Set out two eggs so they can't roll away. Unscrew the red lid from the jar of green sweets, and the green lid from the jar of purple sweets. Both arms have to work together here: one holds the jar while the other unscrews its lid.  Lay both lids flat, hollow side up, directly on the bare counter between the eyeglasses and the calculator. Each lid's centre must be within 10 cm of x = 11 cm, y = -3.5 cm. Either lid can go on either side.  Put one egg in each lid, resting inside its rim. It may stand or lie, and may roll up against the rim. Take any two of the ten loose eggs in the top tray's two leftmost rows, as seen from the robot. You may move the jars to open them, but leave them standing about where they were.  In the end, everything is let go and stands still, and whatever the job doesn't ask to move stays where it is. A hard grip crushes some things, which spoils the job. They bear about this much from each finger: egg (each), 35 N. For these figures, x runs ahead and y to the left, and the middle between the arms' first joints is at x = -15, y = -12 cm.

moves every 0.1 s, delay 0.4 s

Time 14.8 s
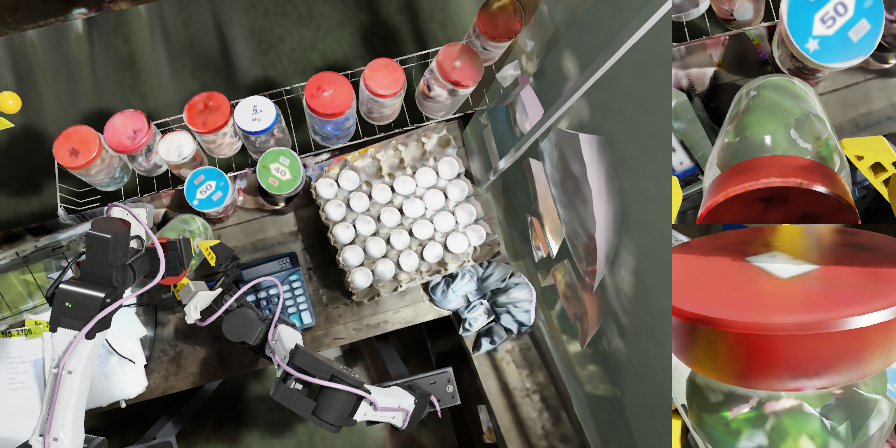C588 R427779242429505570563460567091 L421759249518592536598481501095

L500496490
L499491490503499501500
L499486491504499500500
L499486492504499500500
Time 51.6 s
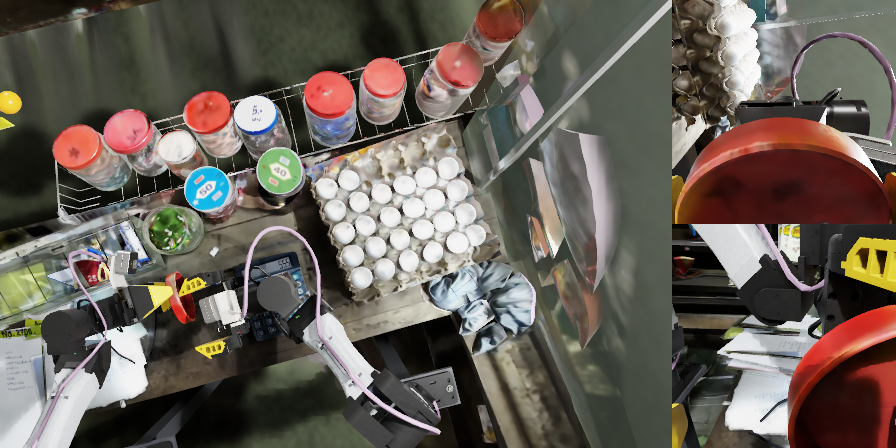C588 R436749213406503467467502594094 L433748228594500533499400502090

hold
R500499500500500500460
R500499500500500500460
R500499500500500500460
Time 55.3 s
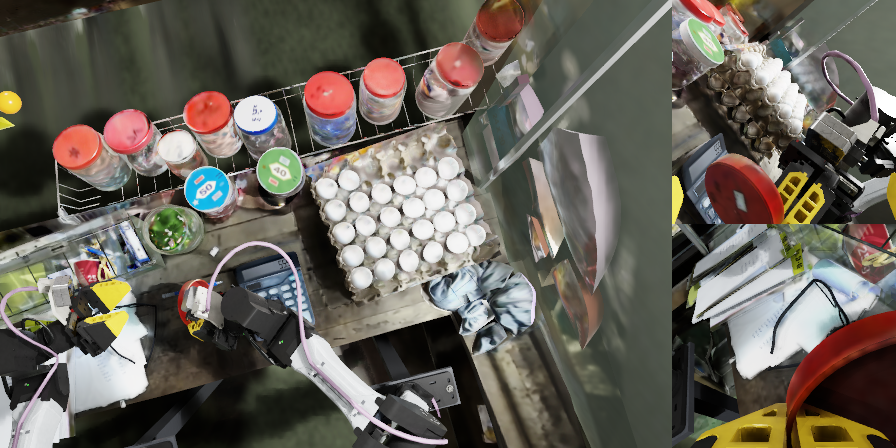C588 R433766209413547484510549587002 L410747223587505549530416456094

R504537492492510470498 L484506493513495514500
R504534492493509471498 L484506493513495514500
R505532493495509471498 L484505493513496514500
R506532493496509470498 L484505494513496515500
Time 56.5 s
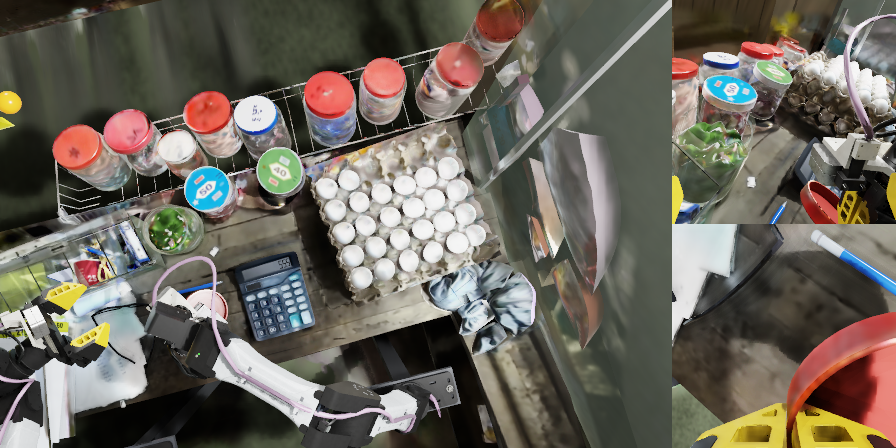C588 R428784205464593492562530573002 L395750221576514564563460434094

R520529494502503480498 L490501493508499512500
R518525496501502485498 L493500494506500509500
R512521498501502491498 L495500494504500506500
R507521498501501494498 L495500495503500505500
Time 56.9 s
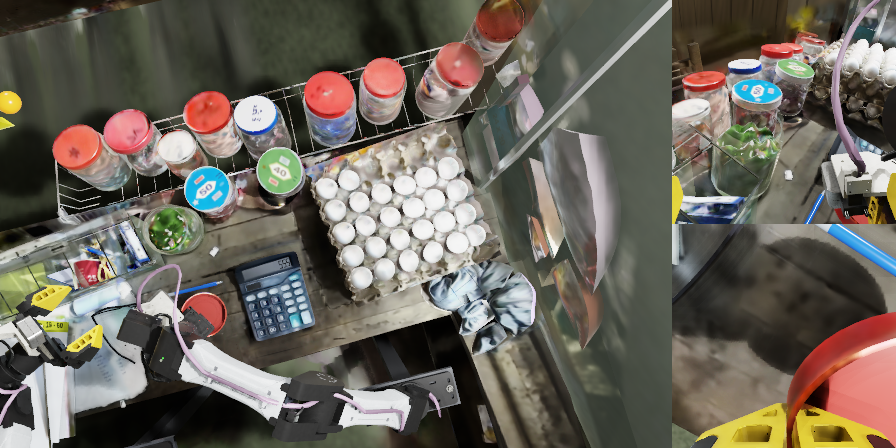C588 R426792203487599496569512571002 L390750220571517568570479432094

R506522498500501495498 L495500495502499504500
R506524497500501494498 L496499496502499504500
R506523496499500494498 L497500496
R507524496499500494498 L497499495
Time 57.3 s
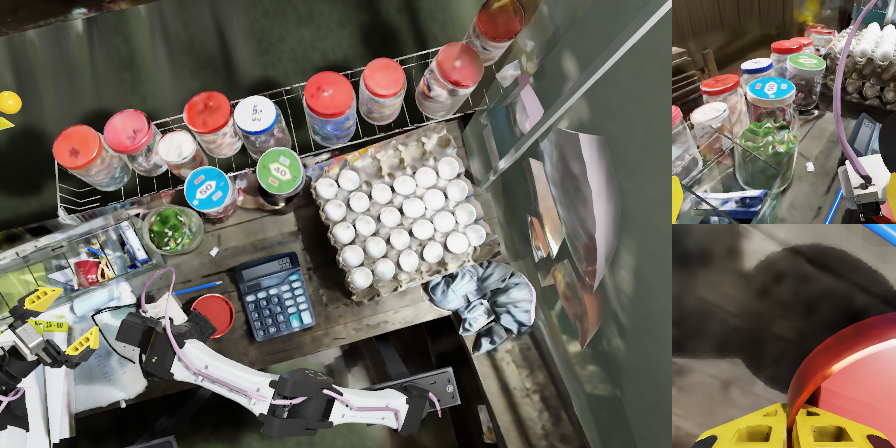C588 R429797203498600498571503570002 L387750219569519569572491431094

R507523496499500495498 L497499495501499502500
R507523495499500495498 L496498495
R507521496499500495498 L497498496
R506518496500500495498 L498498496
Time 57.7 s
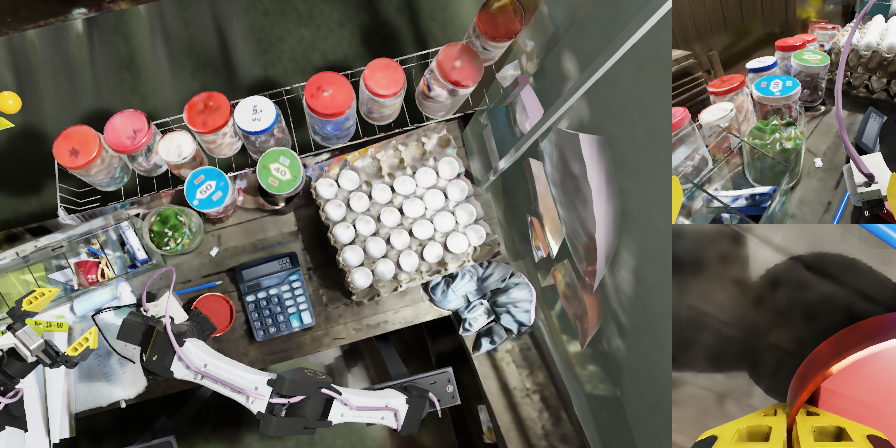C588 R429800203498600499571502570002 L386750219569520570572496431094

R507517496499500495498 L499498496
R508517495499500495498 L499499496
R508517495499500494498 L499499496
R508516495499500494498 L499499496
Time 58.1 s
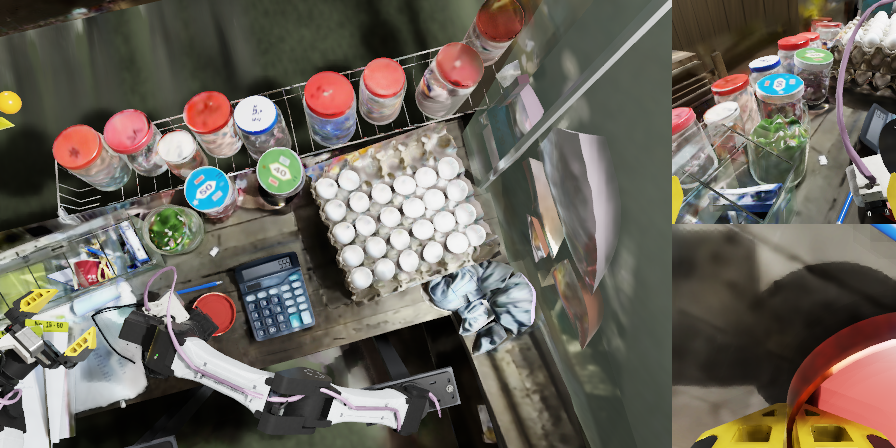C588 R429802203498600499571502570002 L385750219568520571572498431094

R507512495499500495498 L500499497
R505507496499500497498 L501499498
R504501498
R503500499
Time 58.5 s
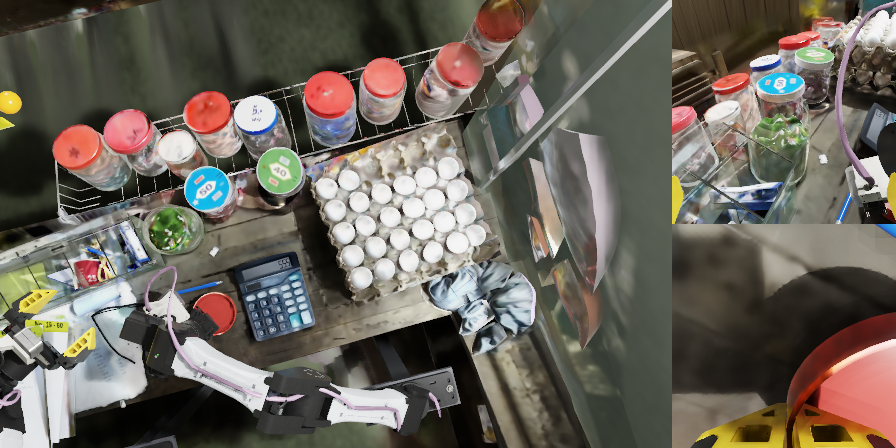C588 R429804203499600499571501570002 L385750218567521571573498431094

R503500499
R503500499
R503500499
R503494500500501499540
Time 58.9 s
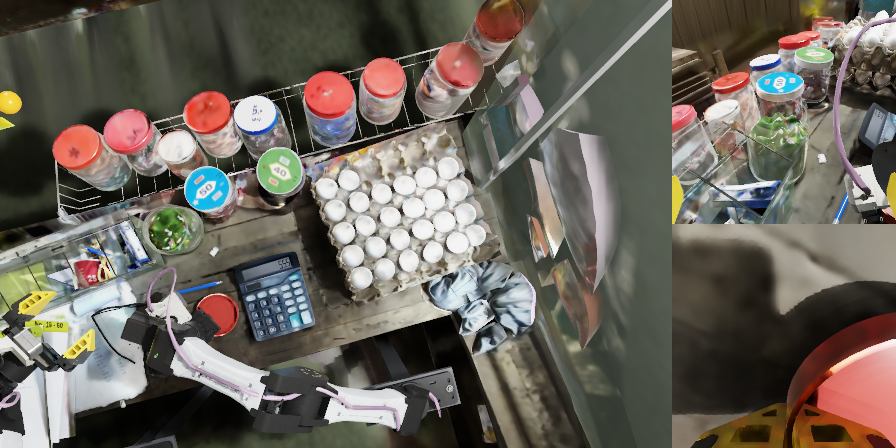C588 R430806202502600498571500570002 L385750218567521571573497432094

R503487500500501499540
R505474504500504501540
R505461508501506503540
R508449514502511506540
R510438519503515509527
R509440521503515511511
R515446523503518510500
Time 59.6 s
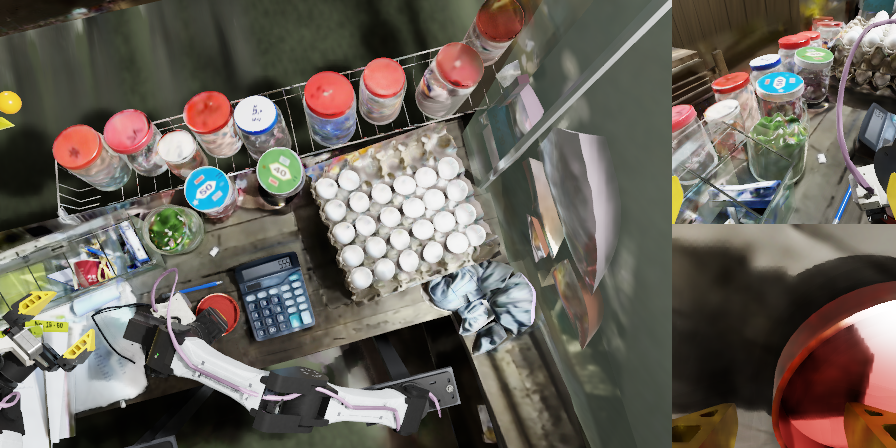C588 R434806201508600497573497569067 L385750218567521571573497432094

R519454522502519508500
R518461519501518507500
R518458521501519508500 L501500500500501501500
R519455522502520509500
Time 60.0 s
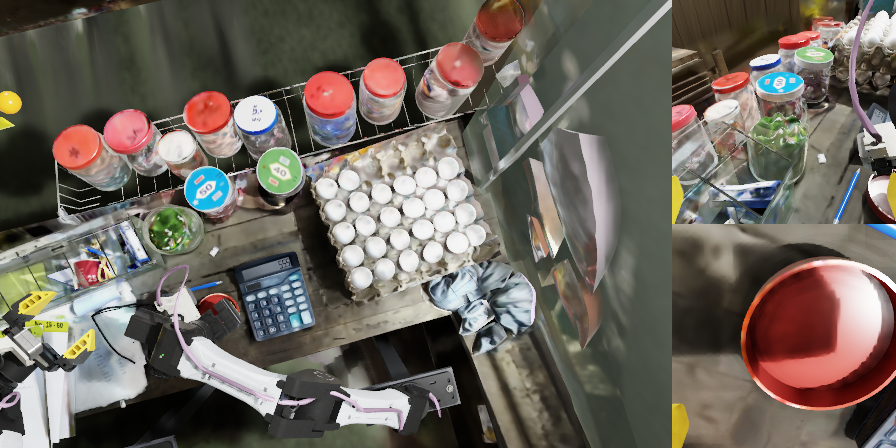C588 R437793205502600498580499560093 L385750218567521571573497432094

R516458519502518509500 L501500501
R518456519502519509500 L507502504499500502500
R519455519502520509500 L512505507498500503500
R518460517501518508500 L512505508498499503500
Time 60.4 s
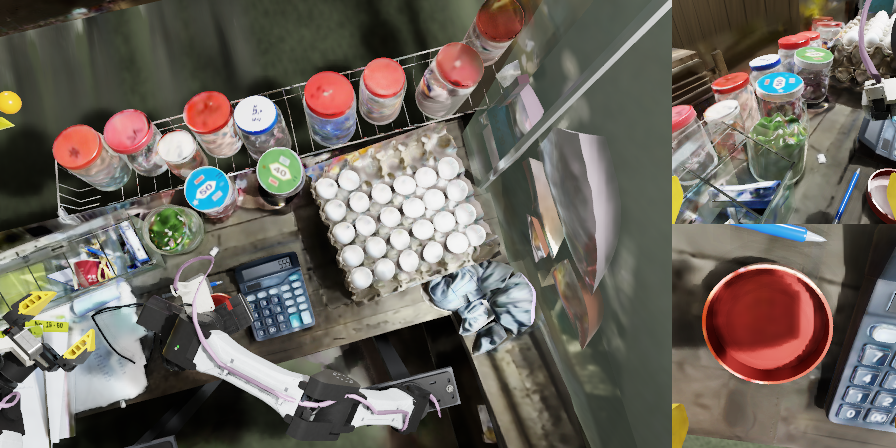C588 R444785210500600499590501544093 L385750218567521571573498431094

R520461518501520509500 L519508513497498505500
R522461519501521509500 L526512518496496507500
R519465517501518508500 L525513517495496507500
R519468517502517508500 L524516519495493507500
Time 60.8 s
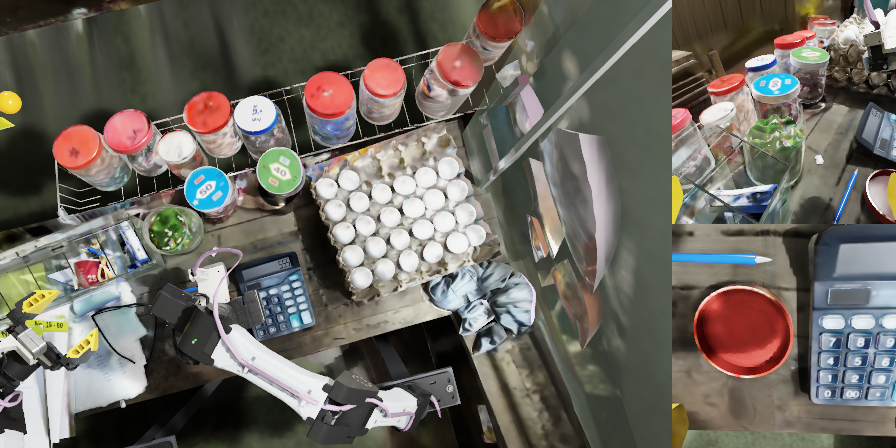C588 R450776216495600501596505527093 L388750219569522569571499430094

R518472517502517508500 L523517521495491508500
R520473518502517509500 L527518524496491508500
R514476515503513508500 L519515519497492506500
R515478515503514508500 L516517521498490505500
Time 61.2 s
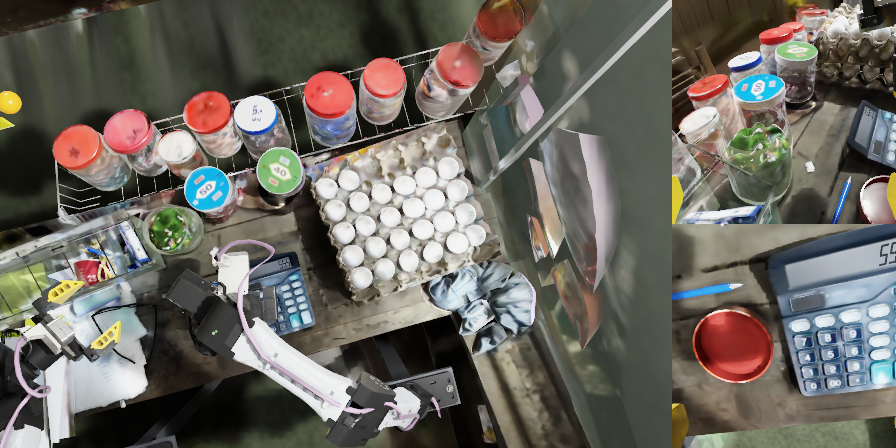C588 R457768222492600502599508506093 L399751223569528566569502428094

R515480516503514508500 L518520524498488505500
R519481518503516509500 L526523527498488505500
R514480518504513509500 L518521521498490503500
R513479518505514509500 L515519523499488502500
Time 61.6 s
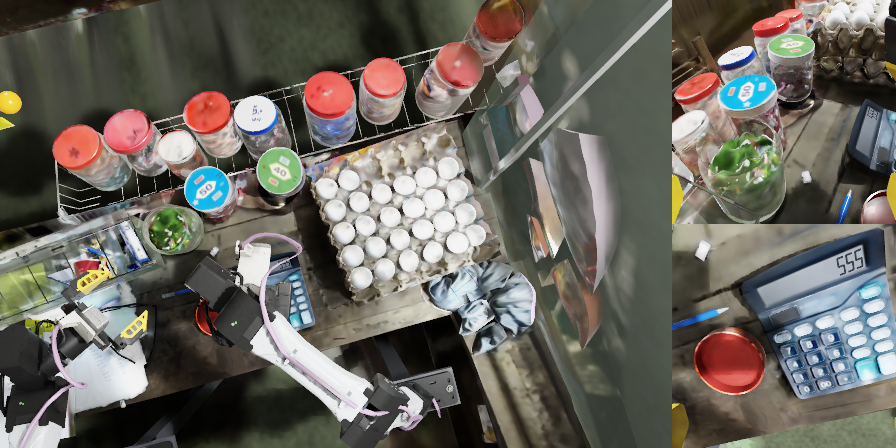C588 R463765226490599503599510492093 L409752227567533567569505428094

R512479519505514510500 L517518525501486502500
R516480521505516509500 L526520528501486502500
R513481519505513509500 L518517522501488501500
R512480518505513509500 L515515524502486499500
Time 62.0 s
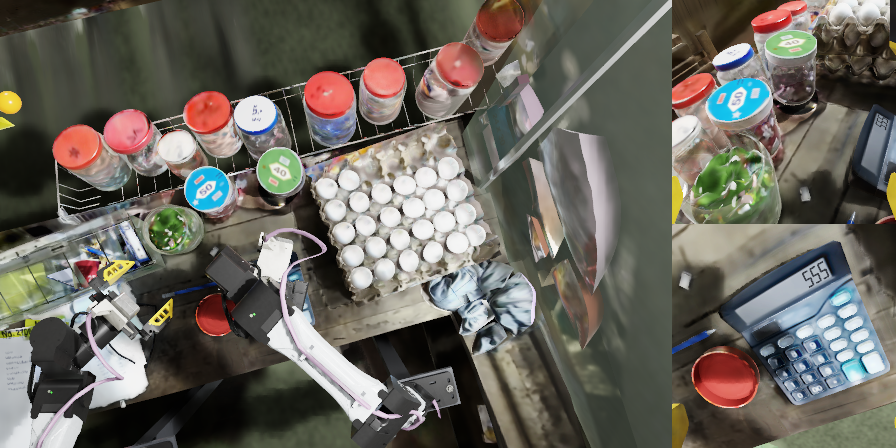C588 R469764229489599504597511478093 L419755232563536569571508430094

R513480518506514509500 L517511527505484498500
R518480521506517509500 L526512530506484497500
R514480518506513508500 L520509523505487498500
R513480519506513508500 L516504526506485496500
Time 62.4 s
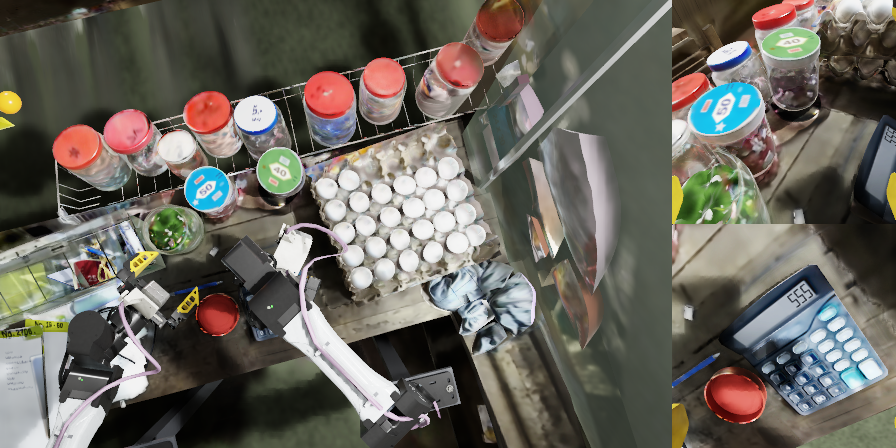C588 R475762234487599506593514465093 L428760237559537572575509434094

R514480520506514508500 L518498530509483494500
R519480522506517509500 L525500534510482492500
R514481518506513508500 L520502525507486494500
R514480518506513508500 L516503525507484492500
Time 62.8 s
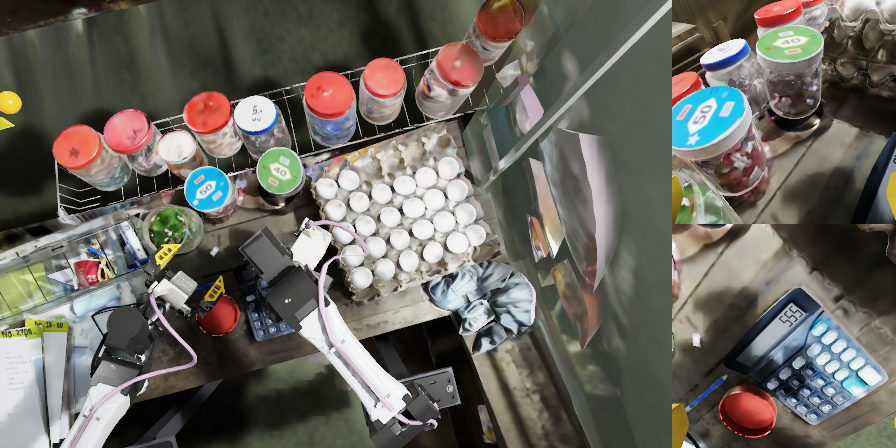C588 R480761238486599509586517452093 L438766241554536576579509440094

R515480519507514509500 L516502528509482491500
R519479522507516509500 L521506531509482489500
R522478524507518509500 L525516528508484490500
R521477524507518509500 L521517527507485490500
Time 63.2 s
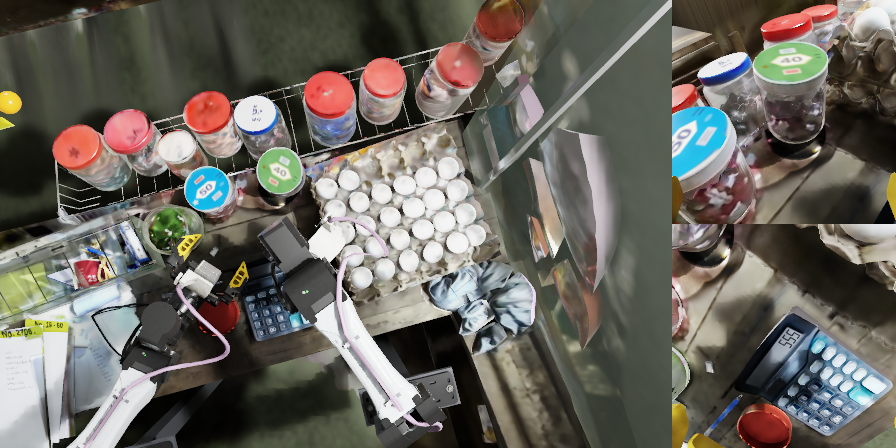C588 R486760242485598512578519440093 L448768247548531582584509447094

R519478523507517508500 L516515527507485491500
R512478518508512508500 L508509520506488492500
R509477517508510507500 L505509516505490494500
R508477516509509507500 L504510514504492495500
